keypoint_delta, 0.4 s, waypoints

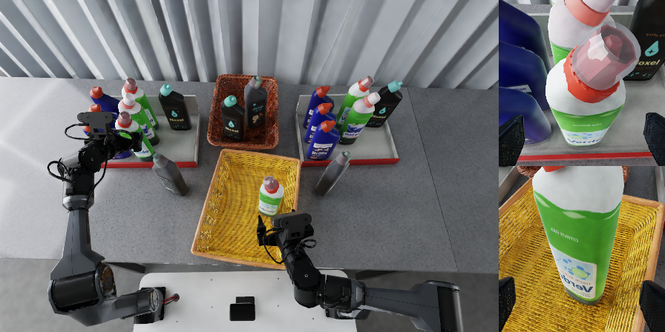R 82 758 211, -21 54 81, 98 8 20, 91. L -365 708 441, 0 66 75, 100 1 0, 90. Camera 926, 1 90 44, 100 -1 0

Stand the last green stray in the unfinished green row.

R490513515505500508515481508 L501500500494501500503499500
